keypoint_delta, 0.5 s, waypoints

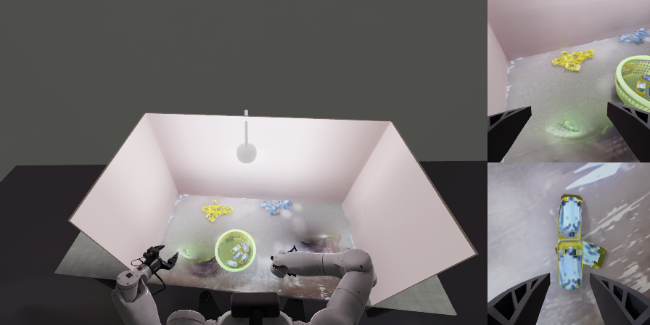R 185 1278 390, 18 96 23, 79 0 -61, 41. L -395 1093 421, 32 56 76, 92 3 -40, 90. Camera 1322, -2 73 68, 100 2 0

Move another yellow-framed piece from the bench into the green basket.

R505518505522499486480499519
